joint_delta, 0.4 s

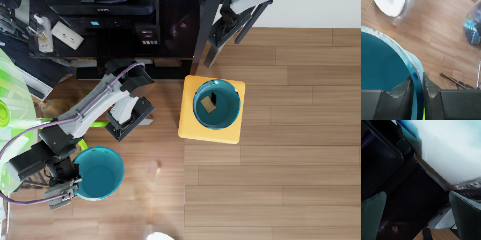R joints 21 59 75 -52 17 11, 271 -253 853, 83 1 -56, 1 -100 1, 87. L joints 88 52 50 -36 -48 -55, -99 570 781, -73 54 -42, 41 83 36, 11. Camera -178 173 1404, 1 -2 -100, -69 -72 1

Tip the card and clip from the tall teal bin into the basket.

L658758409735522549489
